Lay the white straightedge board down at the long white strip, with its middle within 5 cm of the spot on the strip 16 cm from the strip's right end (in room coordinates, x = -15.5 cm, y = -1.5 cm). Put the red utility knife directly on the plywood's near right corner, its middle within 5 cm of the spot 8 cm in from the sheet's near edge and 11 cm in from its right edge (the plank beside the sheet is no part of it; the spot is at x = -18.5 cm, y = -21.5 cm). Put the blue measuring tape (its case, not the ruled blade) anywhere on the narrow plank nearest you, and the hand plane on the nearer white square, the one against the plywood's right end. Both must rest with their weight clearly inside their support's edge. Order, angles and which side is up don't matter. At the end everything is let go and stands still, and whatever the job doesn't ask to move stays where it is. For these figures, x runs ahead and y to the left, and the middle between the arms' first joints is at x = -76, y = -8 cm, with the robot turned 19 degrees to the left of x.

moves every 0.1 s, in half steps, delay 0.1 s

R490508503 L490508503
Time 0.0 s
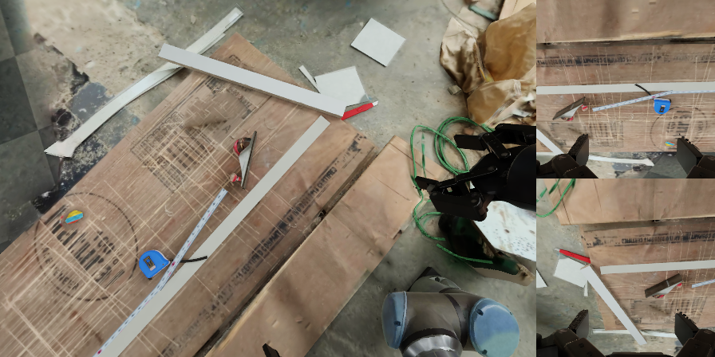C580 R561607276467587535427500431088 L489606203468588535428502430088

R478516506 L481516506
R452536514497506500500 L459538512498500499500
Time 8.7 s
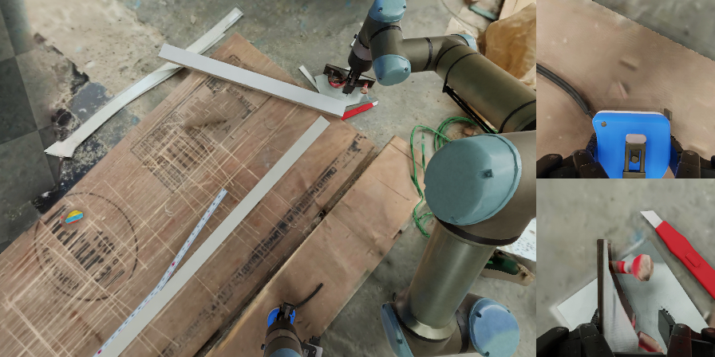C580 R565721368498600493465493406058 L505709188500600500470500405065

hold
R500498500502500501530 L500498500500500500522
R500498500502500501530 L500498500500500500522
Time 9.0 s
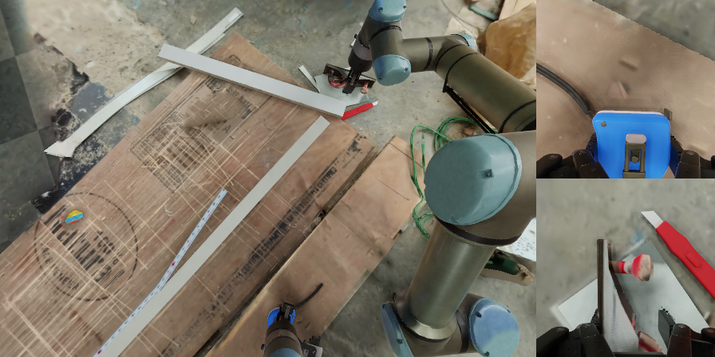C580 R565722368498600493466493406058 L505708188500600500470500405065

R500496500500500500530 L500498500500500500522
R499496502500500500521 L500498503500500500515
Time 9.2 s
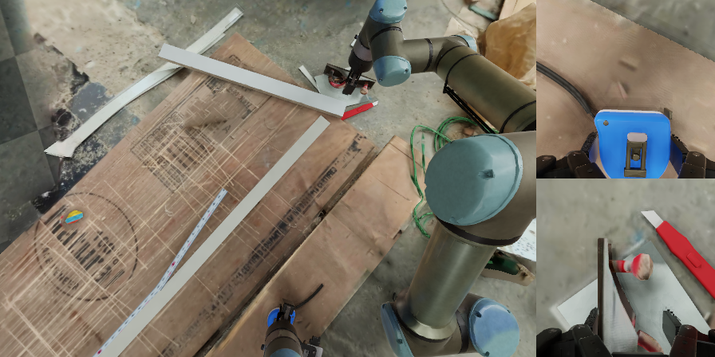C580 R565721368497600494466493406080 L505708187500600500470500405084

R499482502500500500507 L502488501
R498470499 L500480500
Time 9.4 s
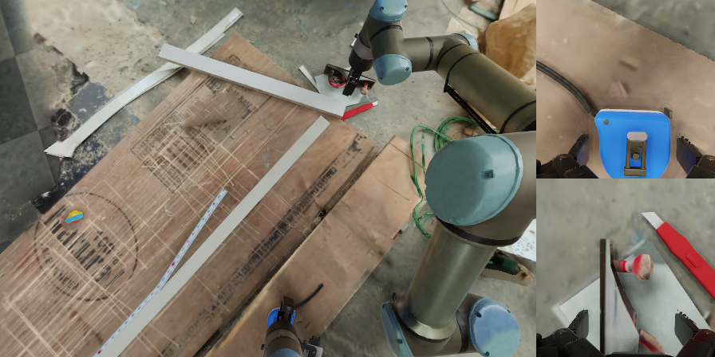C580 R565721369498600494465493406087 L505708188500600500470500405087

R498430499 L500458500
R497402500 L500444500
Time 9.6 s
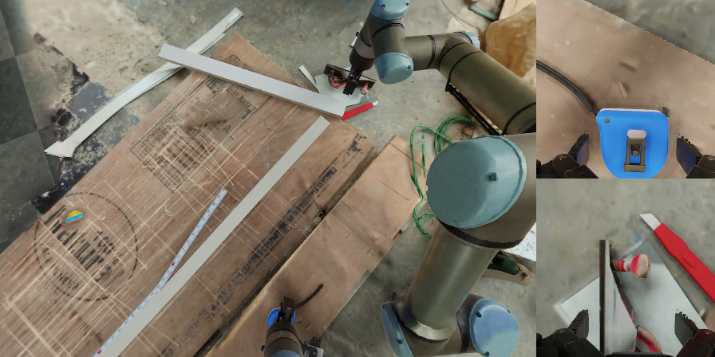C580 R565716368498600493465493406087 L505705188500600499470500405087

R464378501 L494418501
R434374498 L487404500
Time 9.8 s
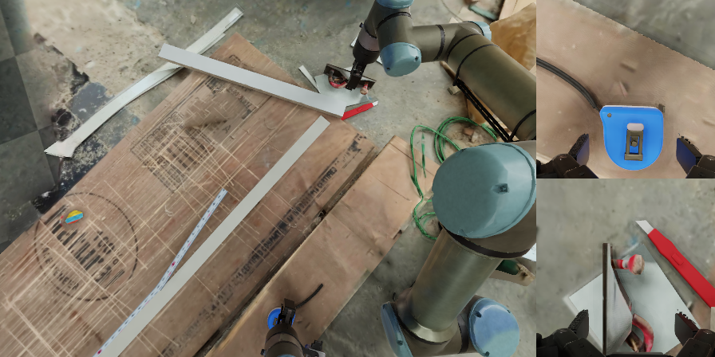C580 R564706368498600494465493406087 L505699188500600500470500405087

R386402499503500500500 L458400503
R364434498504500498500 L435408504
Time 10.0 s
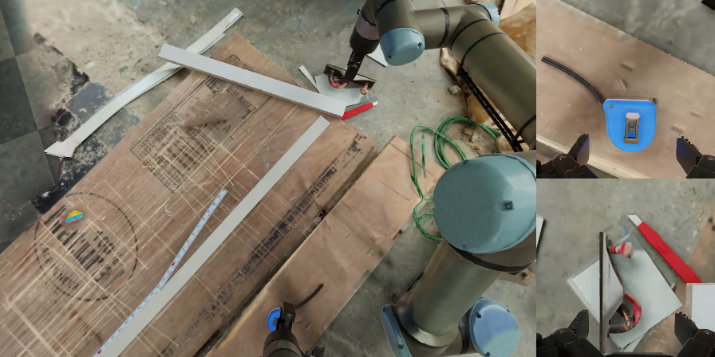C580 R555695368498600494465494406087 L503689188500600500470500405087

R342474497504498498500 L405428504
R342494494504498498500 L396442505
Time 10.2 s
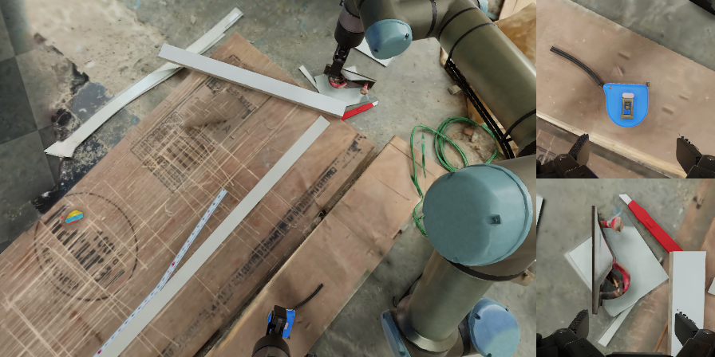C580 R541691368498600496466495406087 L495681188500600500470500405087

R339506495 L385462504
R339508495504500498500 L384470505
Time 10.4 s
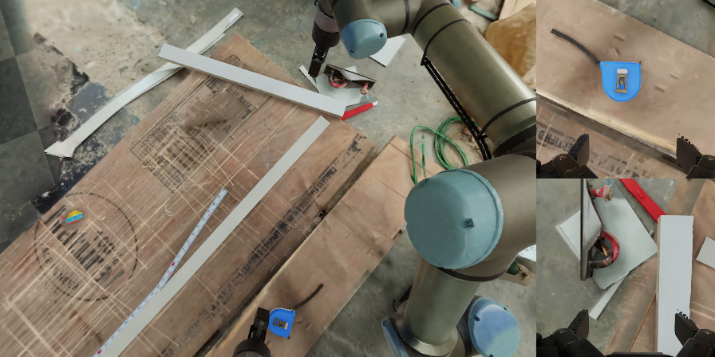C580 R526691368499600497466497406087 L484677189500600500470500405087

R340508498 L385476504
R341508496504500498500 L391476506
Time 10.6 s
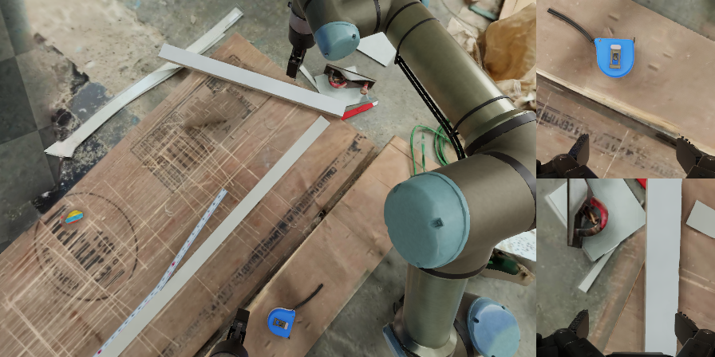C580 R512692368499600498466498406087 L474675189500600500470500405087

R358508496 L410482503
R374508496 L426486502
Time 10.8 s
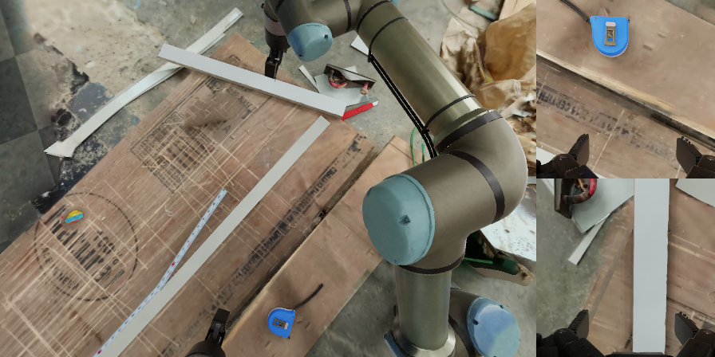C580 R498692367499600500466499406087 L465673190500600500470500405087

R412508497 L450490500
R437506498 L464492501
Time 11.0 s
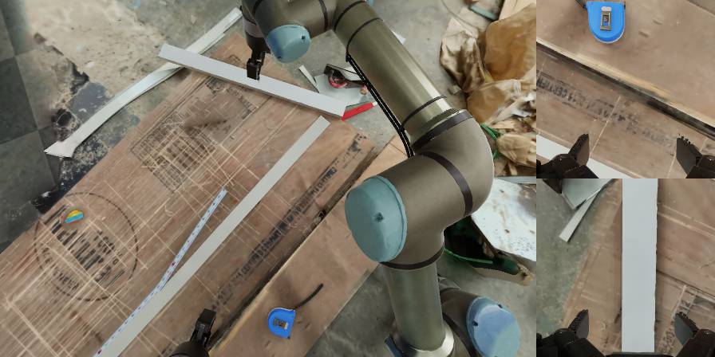C580 R488692367499600500466499406087 L459672190500600500470500405087

R474506498 L484498501
R488504499 L494500501
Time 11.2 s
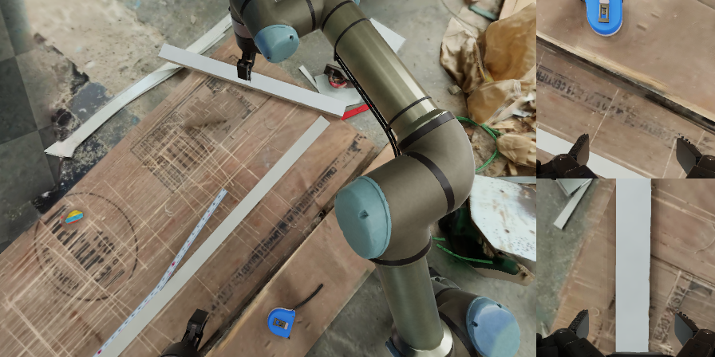C580 R485692367499600500466499406087 L457672190500600500470500405087

R501504498
R501504498
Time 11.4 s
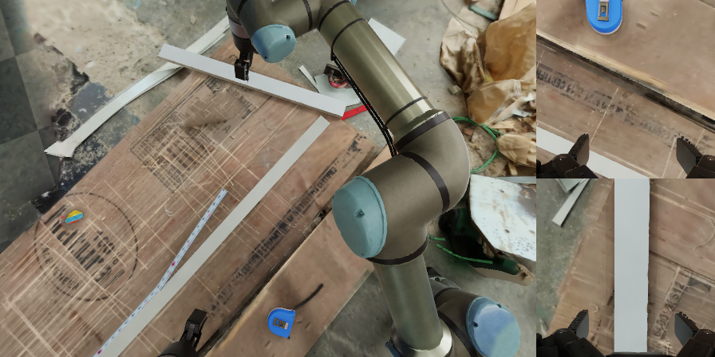C580 R485693367499600499466499406087 L457672190500600500470500405087

hold
hold
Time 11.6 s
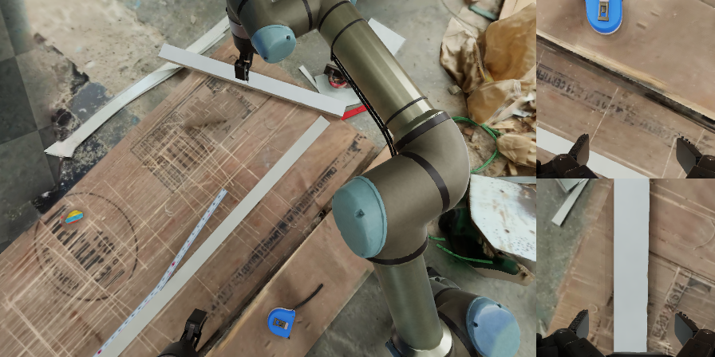C580 R485693367500600499466499406087 L457672190500600500470500405087

R500516500
R498530499
R497560498
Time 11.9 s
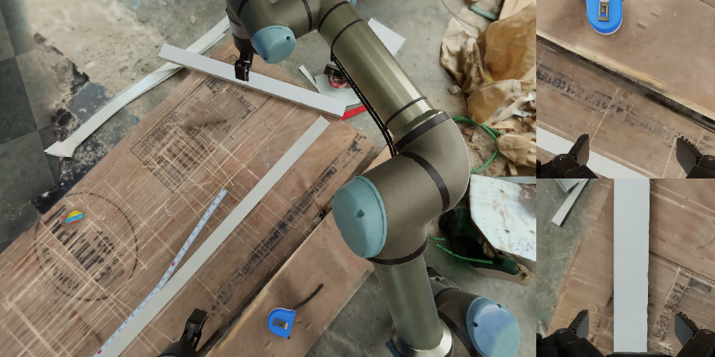C580 R485695367499600500466499406087 L457672190500600500470500405087

R497582498501500498500
R497580498
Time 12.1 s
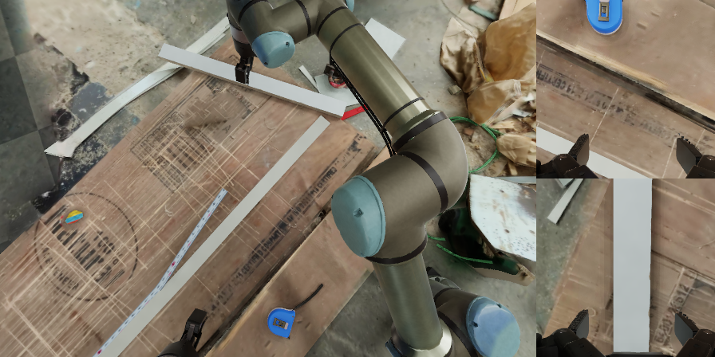C580 R484701367500600500466500406087 L457672190500600500470500405087

R498564499
R500542497
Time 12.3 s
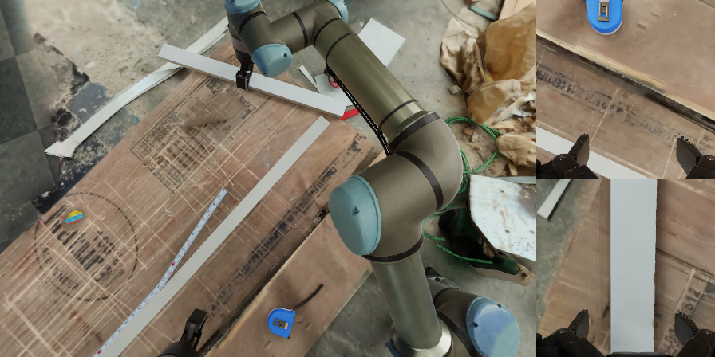C580 R484707367500600500466500406087 L457672190500600500470500405087

R500532497
R500518497
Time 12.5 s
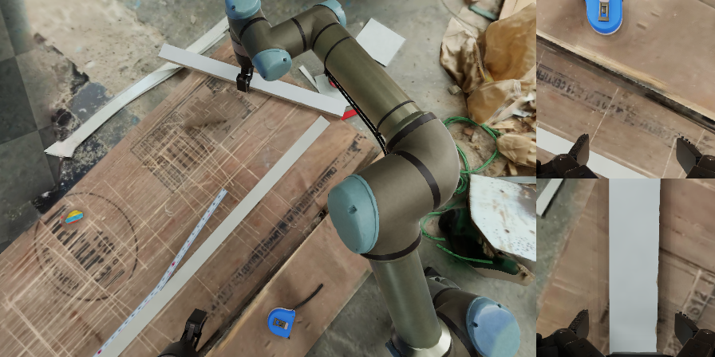C580 R484710367500600500466500406087 L457672190500600500470500405087

R498510499
R498506499
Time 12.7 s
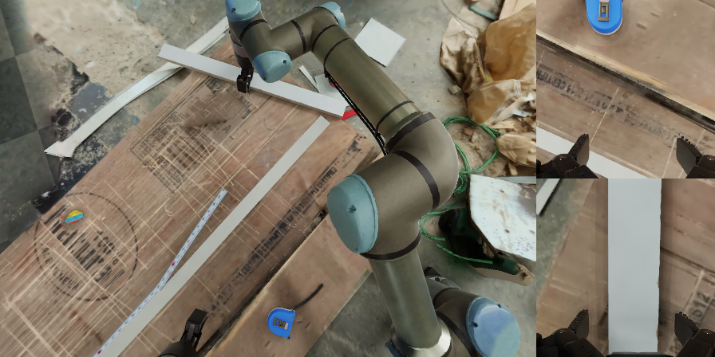C580 R484710367500600500466500406087 L457672190500600500470500405087

R500504500
hold
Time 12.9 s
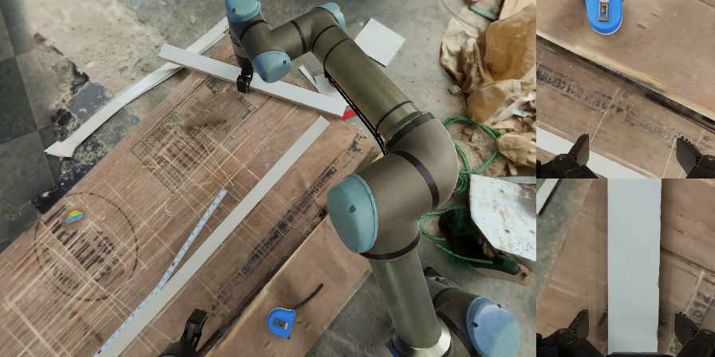C580 R484711367500600500466500406087 L457672190500600500470500405087

hold
hold
R500502500500500500460
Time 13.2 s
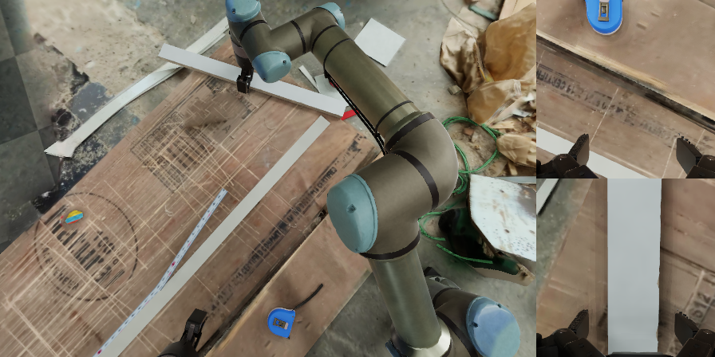C580 R484711367500600500466500406087 L457672190500600500470500405087

R500502500500500500460
R500502500500500500460
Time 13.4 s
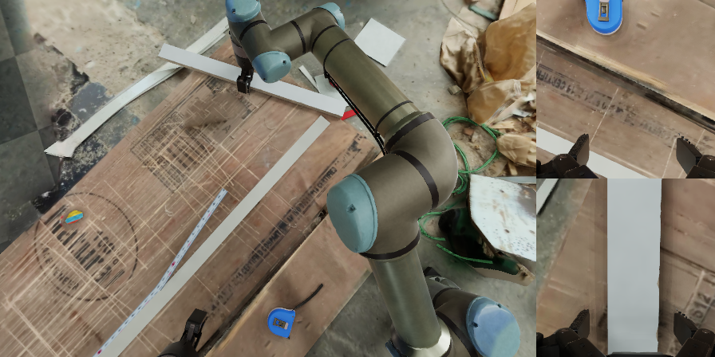C580 R484711367500600500466500406068 L457672190500600500470500405087

R500502500500500500460
R500502500500500500460
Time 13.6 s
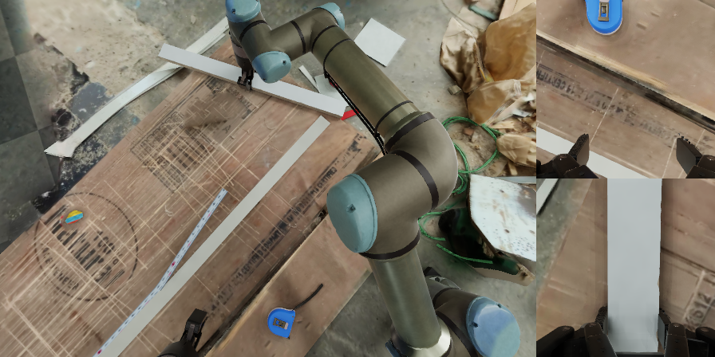C580 R484711367500600500466500406048 L457672190500600500470500405087

R500500500500500500460
R500488500500500500460
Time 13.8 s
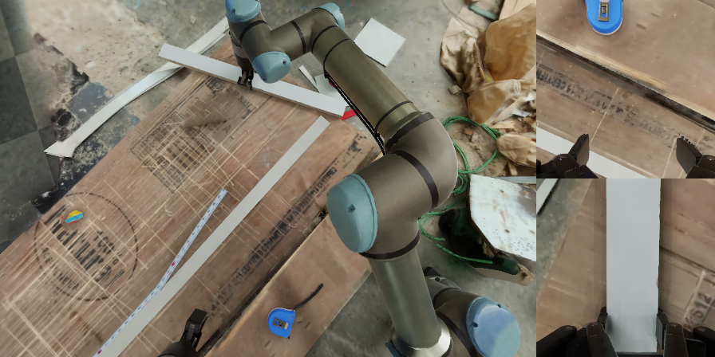C580 R484711367500600500466500406048 L457672190500600500470500405087

R500474500500500500460
R500436500
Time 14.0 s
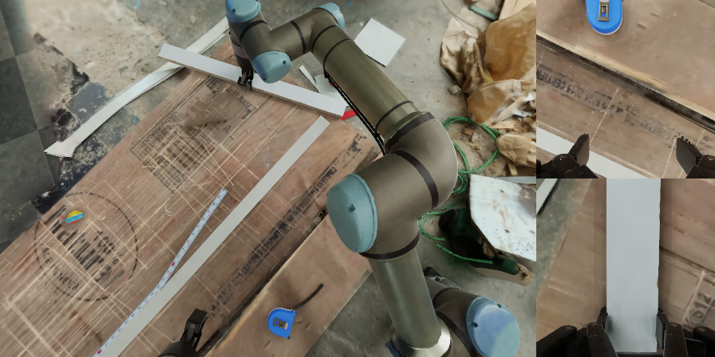C580 R484711366500600499466500406048 L457672190500600500470500405087

R499404502
R505380474502484501490
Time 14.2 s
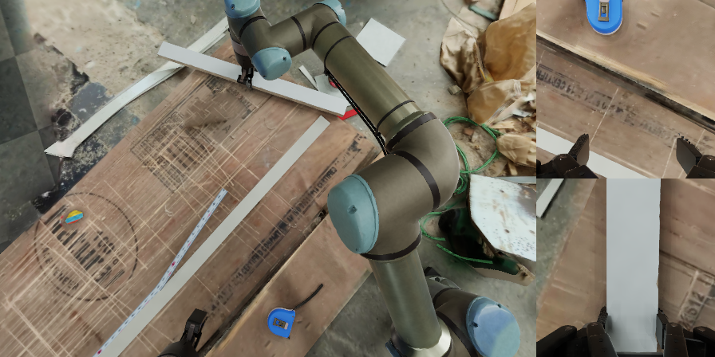C580 R484703367500600500466500406048 L457672190500600500470500405087

R510378443500470500490
R519406402500450500490
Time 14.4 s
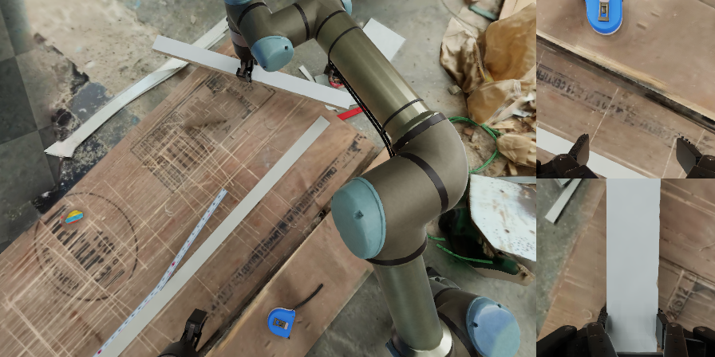C580 R485693362500600500474500403048 L457672190500600500470500405087

R521440386500442500490
R527476370502434501490
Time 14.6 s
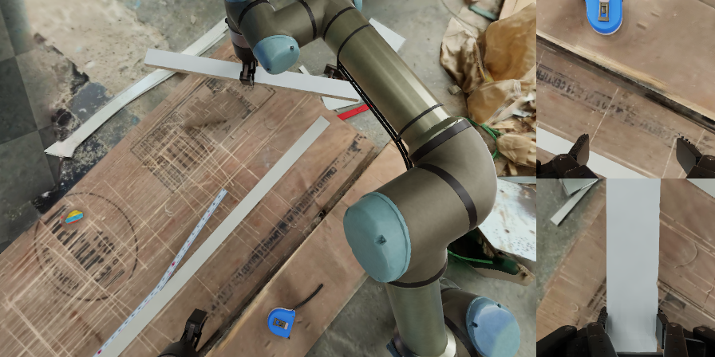C580 R487688352501600499491499400048 L457672190500600500470500405087

R526482372502434501490
R528492369502434501490
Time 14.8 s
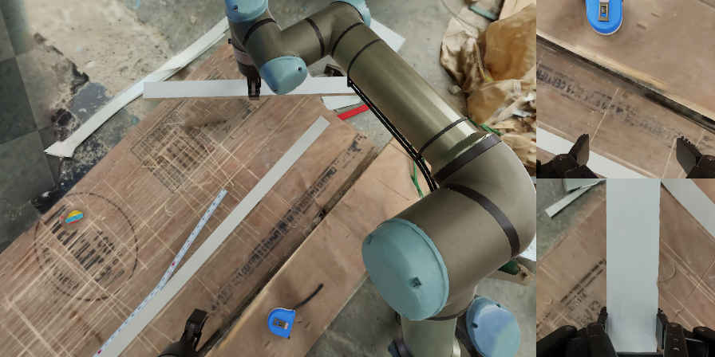C580 R490686340501600500512500401048 L457672190500600500470500405087

R525492369500436500490
R525494369500436500490
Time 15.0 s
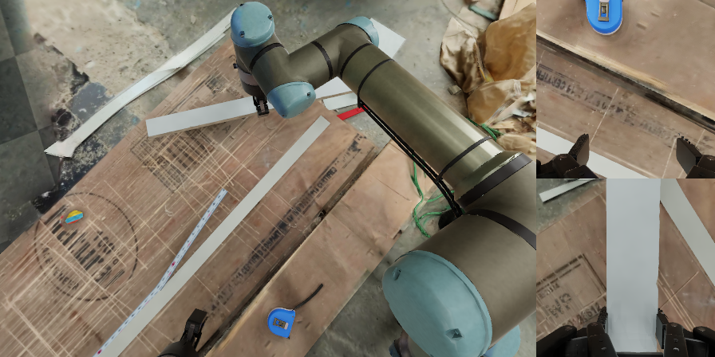C580 R493686328501600500533500405048 L457672190500600500470500405087

R524492371500436500490
R527494370500434503490
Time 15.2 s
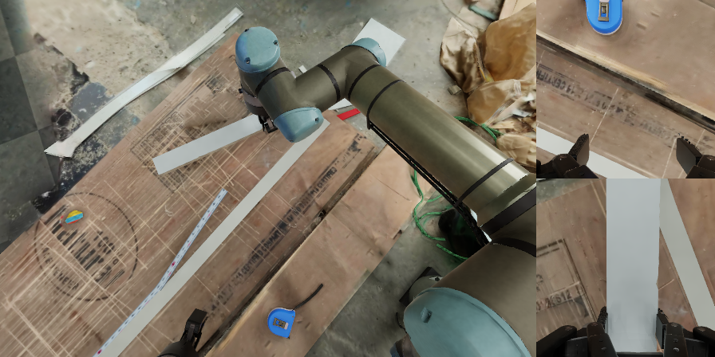C580 R495686317501600500551499414048 L457672190500600500470500405087

R527496370500434503490
R524526374502446501490
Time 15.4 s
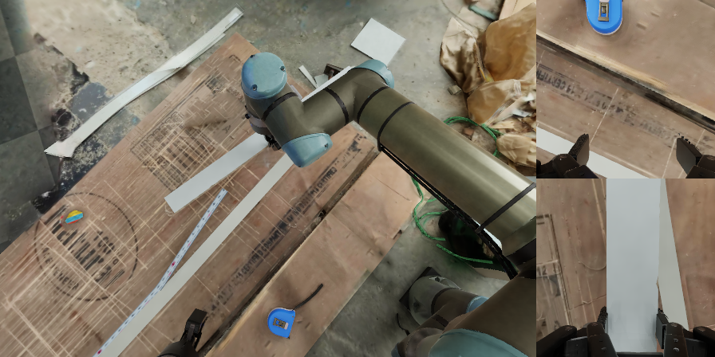C580 R498686305500600499568499426048 L457672190500600500470500405087

R524552378500458500490
R515588424500480500490
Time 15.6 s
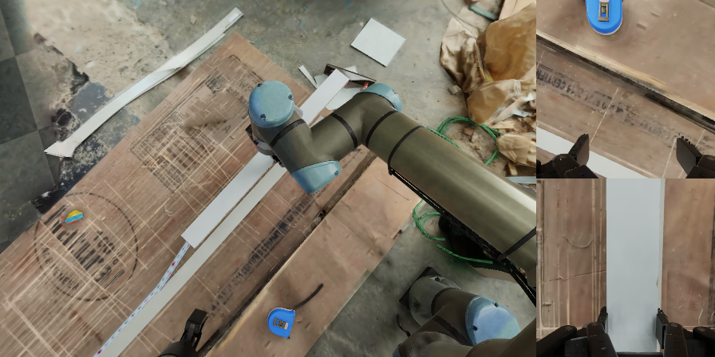C580 R500691294501600500577499437048 L457672190500600500470500405087

R508600466500492500490
R498590499
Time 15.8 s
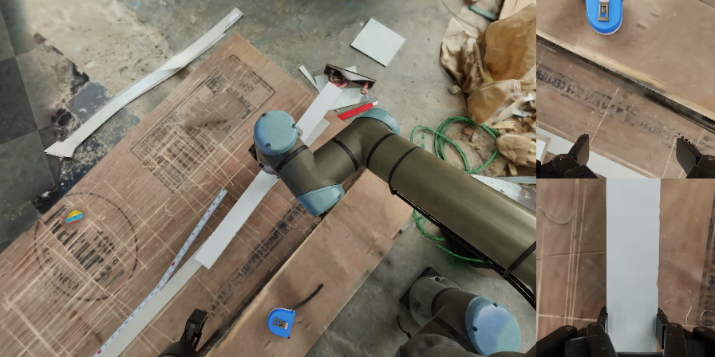C580 R500699290500600500580500440048 L457672190500600500470500405087

R501570498
R500540500
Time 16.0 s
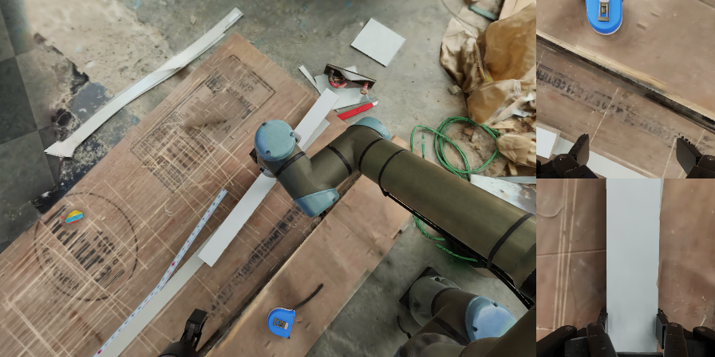C580 R501706289501600500580500440048 L457672190500600500470500405087

R500528500
R500512500
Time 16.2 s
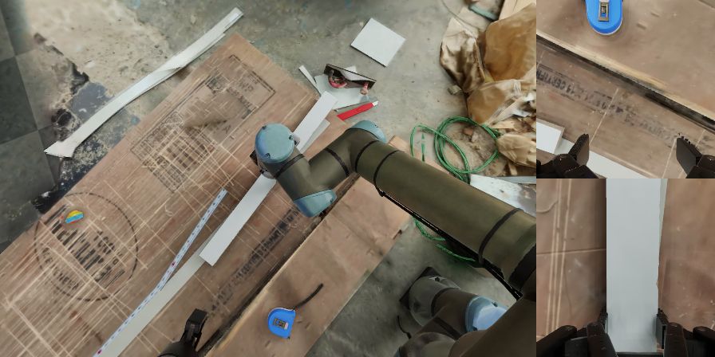C580 R501709289501600500580500440048 L457672190500600500470500405087

R500506500
hold
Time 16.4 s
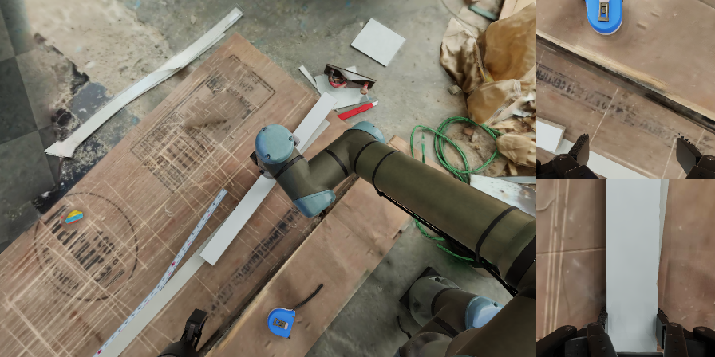C580 R501710289501600500580499440048 L457672190500600500470500405087

hold
R500498500500500500526
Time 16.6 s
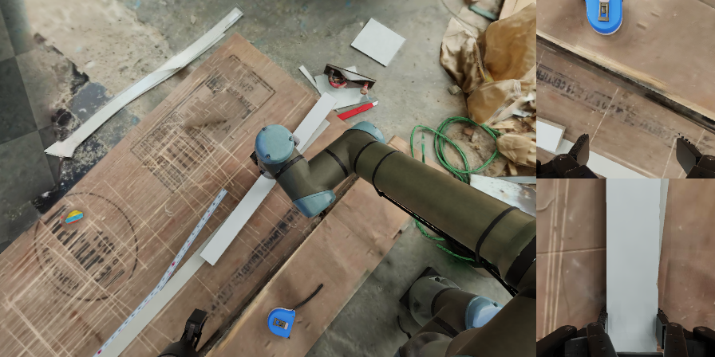C580 R501710289501600500580499440048 L457672190500600500470500405087

R500498500500500500526
R500498500500500500526
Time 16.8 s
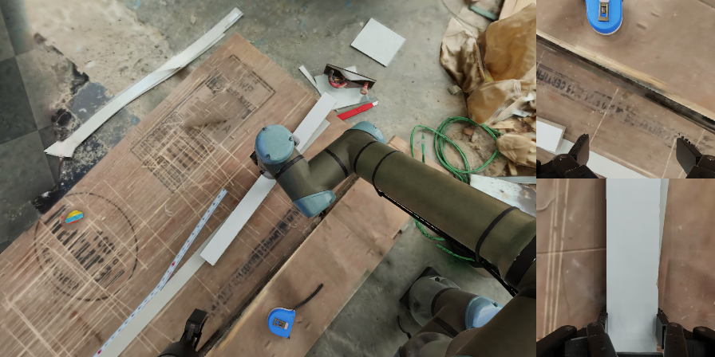C580 R501710289501600500580499440056 L457672190500600500470500405087

R500498500500500500518
R500484500500500500505
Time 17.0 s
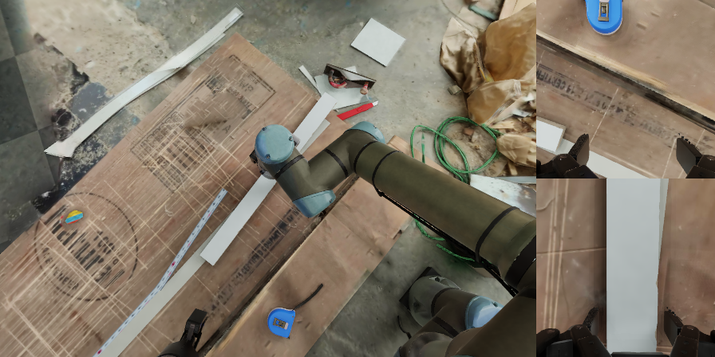C580 R501710289501600500580499440074 L457672190500600500470500405087

R500470500
R516448515
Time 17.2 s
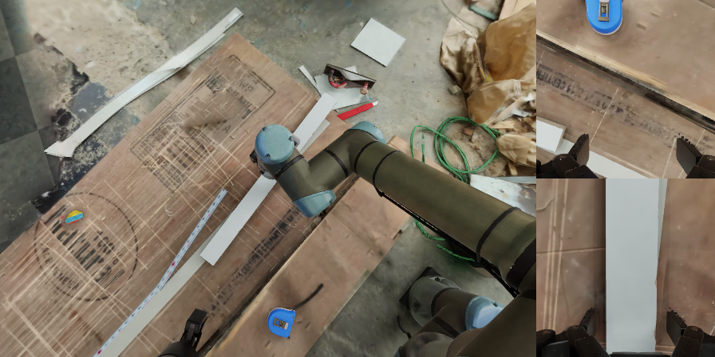C580 R501708289501600500580499440074 L457672190500600500470500405087

R534436531
R573446562499512502500
